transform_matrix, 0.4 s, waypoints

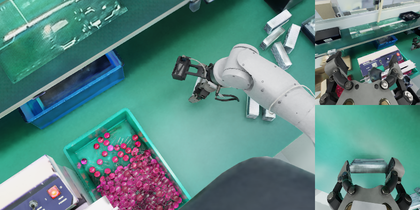R 448 -310 57, 34 23 -91, 56 -83 0, 107. L 354 453 505, 90 -34 -26, -36 -93 -1, 121. Camera 199 25 1060, 25 -18 -95, -59 -81 0
right matrix: 0.755 0.562 0.338 0.448 0.513 -0.827 0.230 -0.310 0.409 0.000 -0.913 0.057; gripper: 0.107
left matrix: 0.239 -0.357 0.903 0.354 -0.097 -0.934 -0.344 0.453 0.966 -0.005 -0.258 0.505; gripper: 0.121

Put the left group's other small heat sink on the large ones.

right matrix: 0.911 0.006 0.411 0.368 0.006 -1.000 0.002 -0.372 0.411 0.001 -0.911 0.122; gripper: 0.080
